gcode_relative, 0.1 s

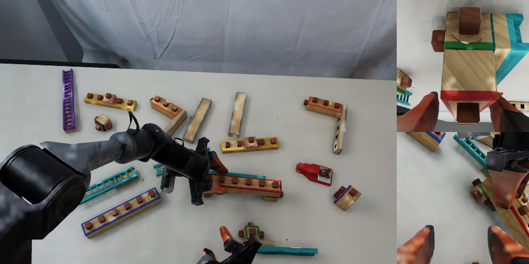R 159 -40 89, 79 31 -53, 59 -57 56, 44. L 314 -48 63, -4 -72 -70, 100 -6 0, 45. Camera -7 -9 758, 55 3 -83, 5 -100 0

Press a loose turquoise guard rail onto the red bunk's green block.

T1 G91 G1 X0.0 Y0.0 Z0.0 A0.0 B0.0 C0.0 S45.9
T2 G91 G1 X1.0 Y10.2 Z11.7 A0.0 B-1.0 C-1.4 S45.6
